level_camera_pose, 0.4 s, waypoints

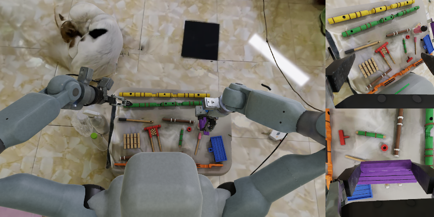R 178 1146 368, -28 96 -1, -4 0 100, 78. L -161 1007 407, 50 85 19, 84 -42 -34, 101. Camera 1285, 0 94 35, 100 0 0
R544786342472596499496500600078 L460752352550585519584458466101

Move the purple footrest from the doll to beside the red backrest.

R513799329472596498494500600068
